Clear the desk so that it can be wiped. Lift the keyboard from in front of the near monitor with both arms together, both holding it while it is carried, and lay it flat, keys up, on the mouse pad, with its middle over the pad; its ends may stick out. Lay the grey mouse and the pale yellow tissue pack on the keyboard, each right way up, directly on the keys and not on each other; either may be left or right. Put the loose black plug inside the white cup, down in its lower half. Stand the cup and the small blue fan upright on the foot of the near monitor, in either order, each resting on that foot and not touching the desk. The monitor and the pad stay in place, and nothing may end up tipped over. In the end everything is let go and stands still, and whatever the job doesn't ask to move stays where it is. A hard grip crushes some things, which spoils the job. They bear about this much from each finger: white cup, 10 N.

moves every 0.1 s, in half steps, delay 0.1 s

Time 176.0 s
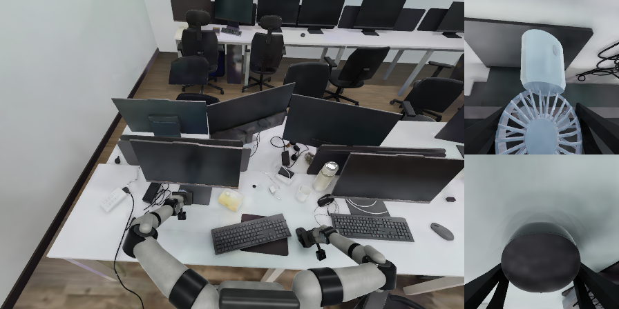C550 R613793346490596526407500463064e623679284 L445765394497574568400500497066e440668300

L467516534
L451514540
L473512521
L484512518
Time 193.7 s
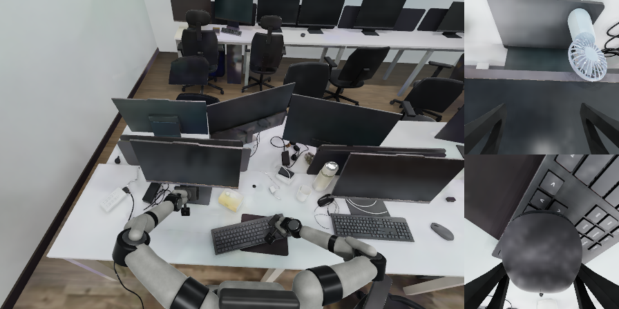C550 R576783355513598517428497569063e620682291 L454749392500573568400501499076e438658293

R487502513494512501500
R492506514494516499500
R491512515496512500500
R488516511
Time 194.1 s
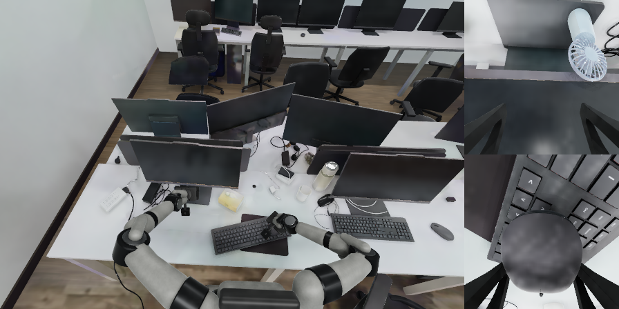C550 R574784358515598512435500576063e618686294 L454749392500573568400501499076e438658293

R495520504
R498522503
R499510506
R497502508
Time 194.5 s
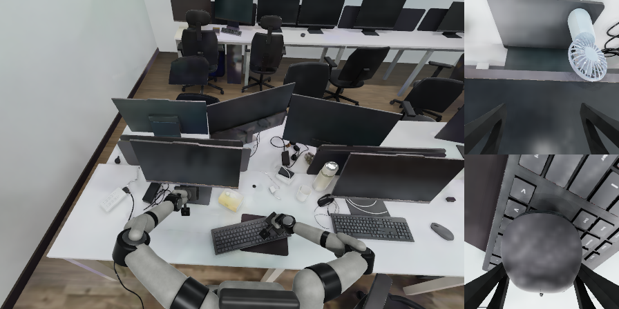C550 R574788357515598510436502577063e617688296 L454749392500573568400501499076e438658293

R497498508502500501520
R497498508502500501520
R497498508502500501513
R497498508
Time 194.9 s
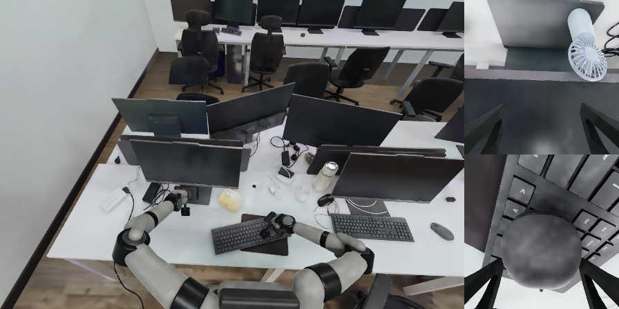C550 R574788358515598510436502577082e617688296 L454749392500573568400501499076e438658293

R497498505
hold
hold
R499478502
R499458502
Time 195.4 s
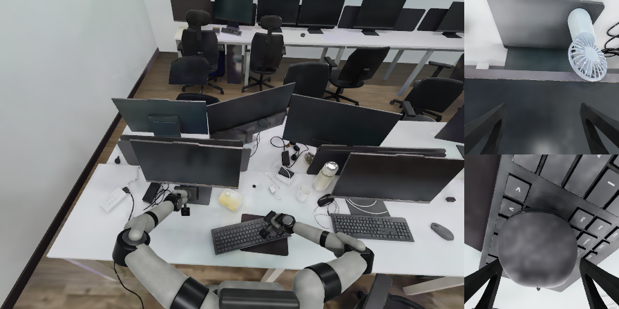C550 R573787358514598511436501577082e617687295 L454749392500573568400501499076e438658293

R516428501
R540408504
R572412502
R589424501
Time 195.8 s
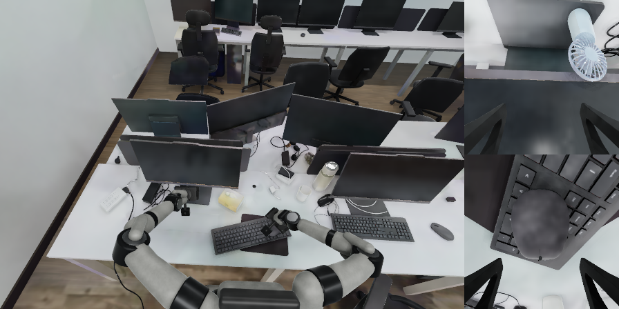C550 R577773359513598512435499576082e620679290 L454749392500573568400501499076e438658293

R597434495
R594434497
R560456502
R527480502
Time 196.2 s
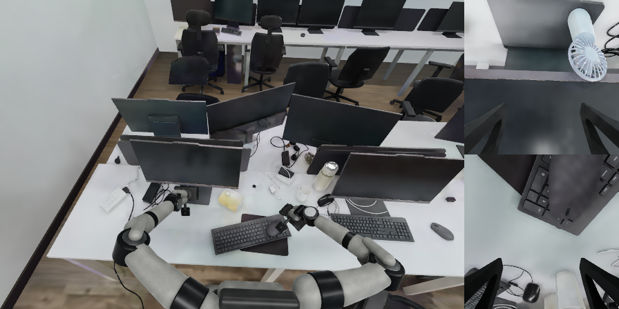C550 R592763358514598511436501577082e623671283 L454749392500573568400501499076e438658293

R500496496
R496498495
R496500495
R498500496
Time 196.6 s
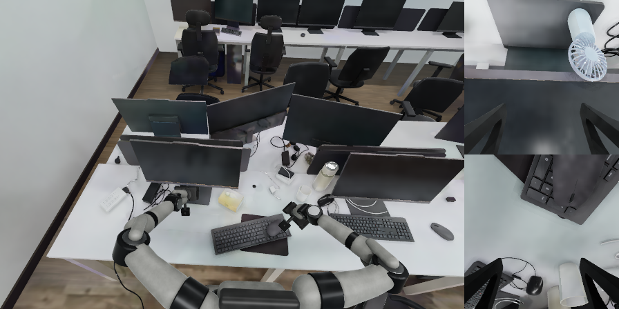C550 R594761359515598512436500577082e623669281 L454749392500573568400501499076e438658293

R500500496
hold
hold
hold
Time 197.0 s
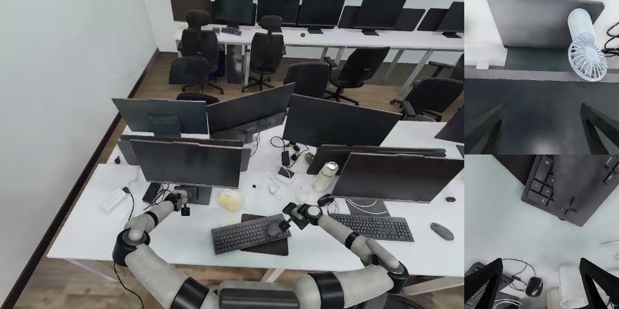C550 R593762358515598511436501577082e623669281 L454749392500573568400501499076e438658293

hold
L513508506e504506509
L549528519496502502500e515520533
L598556535492504505500e531540564
L656582540491508504500e551562588
